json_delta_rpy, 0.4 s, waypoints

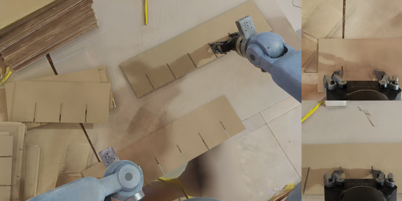R 566 -455 16, 56 -1 -83, -1 -100 0, 74. L 305 50 12, 15 0 -99, 2 -100 1, 79. Camera 122 49 1292, 27 -14 -95, -47 -88 0

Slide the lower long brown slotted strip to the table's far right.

{"right": {"position": {"x": 62.1, "y": -0.8, "z": 1.1}, "rotation": {"roll": 0.0, "pitch": -0.5, "yaw": 0.2}, "grip": 0.61}, "left": {"position": {"x": 2.3, "y": 0.8, "z": 20.7}, "rotation": {"roll": 0.1, "pitch": 0.0, "yaw": -0.1}, "grip": 0.75}}
